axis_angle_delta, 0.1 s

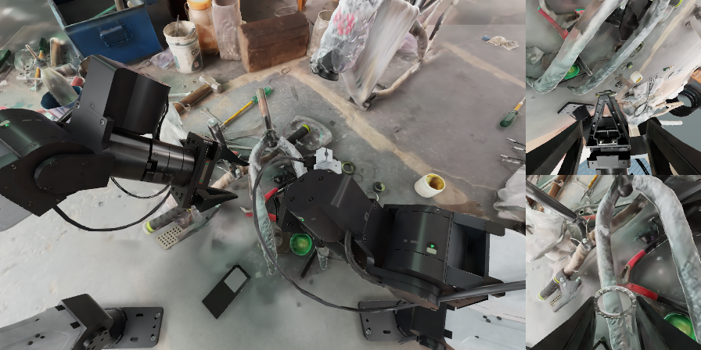R 214 -52 164, 60 36 -71, 1 -89 -45, 38. L 228 42 226, 13 -74 -65, 74 -36 57, 57. Camera 56 0 551, 48 -2 -88, -2 -100 1

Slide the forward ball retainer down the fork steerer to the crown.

right position: 0.4 1.9 3.5; rotation: 0.69 -0.61 -0.38 7.0; gripper: 3.4
left position: 0.0 0.0 0.0; rotation: 0.62 -0.68 -0.40 0.1; gripper: 5.7
